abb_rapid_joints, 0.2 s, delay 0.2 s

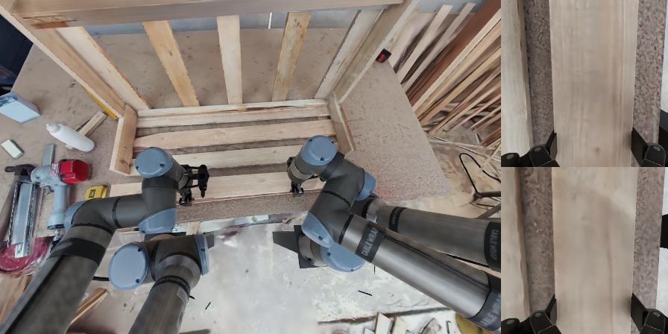R joints -40 -60 -149 -61 90 138, 249 -214 68, 0 -1 -100, -100 -4 0, 81. L joints -86 -59 -150 -61 90 92, 237 186 70, 1 0 -100, -100 -3 -1, 81. Camera 73 -19 761, 34 -5 -94, -6 -100 3
T_ROB_R: MoveAbsJ [-39.6,-60.3,-149.2,-60.7,89.7,138.3], vmax, fine, tool0;
T_ROB_R: g_MoveTo 80.8;
T_ROB_L: MoveAbsJ [-86.2,-59.5,-149.5,-60.5,89.8,91.7], vmax, fine, tool0;
T_ROB_L: g_MoveTo 80.9;

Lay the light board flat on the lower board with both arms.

T_ROB_R: MoveAbsJ [-38.8,-66.3,-154.1,-49.8,89.8,139.1], vmax, fine, tool0;
T_ROB_R: g_MoveTo 39.9;
T_ROB_L: MoveAbsJ [-86.1,-65.4,-154.7,-49.7,89.8,91.9], vmax, fine, tool0;
T_ROB_L: g_MoveTo 41.0;
